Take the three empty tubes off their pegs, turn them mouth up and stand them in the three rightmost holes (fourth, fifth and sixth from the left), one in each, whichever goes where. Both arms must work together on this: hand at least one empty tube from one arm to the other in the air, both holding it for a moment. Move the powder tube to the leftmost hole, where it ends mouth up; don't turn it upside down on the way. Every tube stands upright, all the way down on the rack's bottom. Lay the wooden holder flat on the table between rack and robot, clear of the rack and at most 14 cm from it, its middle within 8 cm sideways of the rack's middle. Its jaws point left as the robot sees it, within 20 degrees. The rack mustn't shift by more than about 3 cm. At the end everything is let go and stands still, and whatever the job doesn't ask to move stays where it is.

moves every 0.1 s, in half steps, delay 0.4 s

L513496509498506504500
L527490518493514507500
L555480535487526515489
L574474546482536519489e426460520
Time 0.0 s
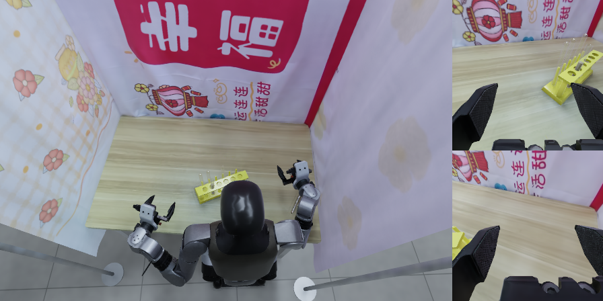C559 R558740375472531591596502529083e561751303 L438740339535524590594496465082e454748275

L588474553480542522485e412448543
L596476556478546520491
L596486556478544520487
L596498554472544520491
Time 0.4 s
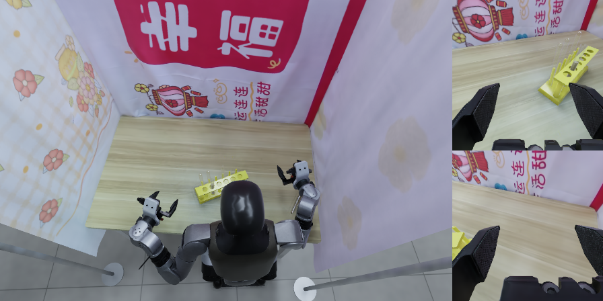C559 R558740375472531591596502529083e561751303 L444737343542531585590500456075e449746278

L592516554470544522486
L588526555470542522490
L586542555468540521487
L584550555470542524491e517436608
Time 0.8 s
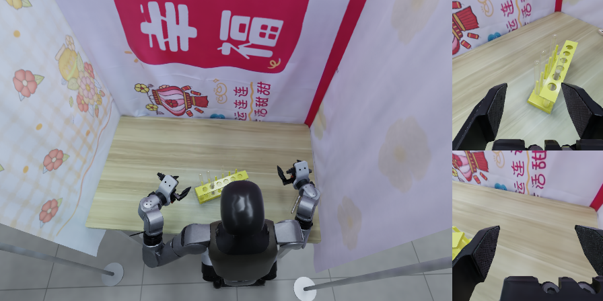C559 R558740375472531591596502529083e561751303 L463731355559549564570508429056e435734294

L574552548472538524489e532448599
L565554544474534524493
L545538536482524519493
L527526532489516515500
